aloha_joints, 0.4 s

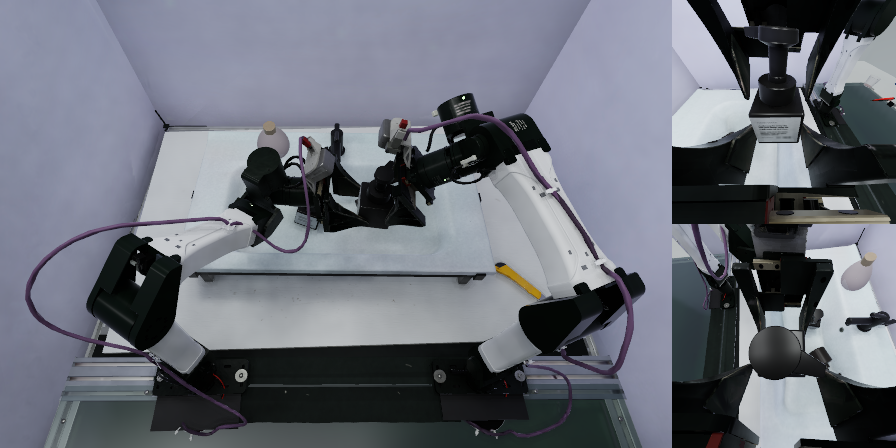R joints 21 92 105 -75 -45 -51, 276 -91 296, 7 79 -61, 99 -10 -2, 93. L joints -33 94 59 43 65 -9, 278 -45 271, -9 -99 7, -99 10 4, 64. Camera -112 12 854, 51 0 -86, 0 -100 0
[-0.570, 1.645, 1.025, 0.742, 1.136, -0.149, 0.67, 0.359, 1.598, 1.830, -1.317, -0.779, -0.891, 0.98]

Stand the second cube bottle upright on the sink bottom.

[-0.570, 1.645, 1.025, 0.742, 1.136, -0.149, 0.52, 0.359, 1.592, 1.820, -1.306, -0.778, -0.887, 0.98]
